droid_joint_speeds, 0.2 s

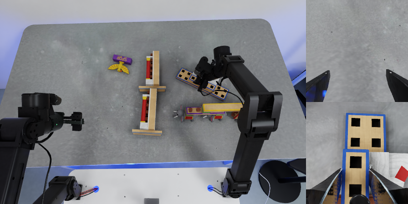R joints 3 122 96 -44 -25 -55, 476 -218 46, 25 43 -87, 87 -49 0, 31. L joints 1 59 63 -67 4 2, 236 290 196, 44 -7 -90, -8 -100 4, 74. Camera 5 -8 847, 41 0 -91, -1 -100 0

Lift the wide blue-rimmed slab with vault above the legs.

[0.00, -0.02, 0.04, -0.06, -0.02, 0.01, 1.00, 0.06, -0.33, -0.29, 0.15, 0.57, 0.40, 0.15]
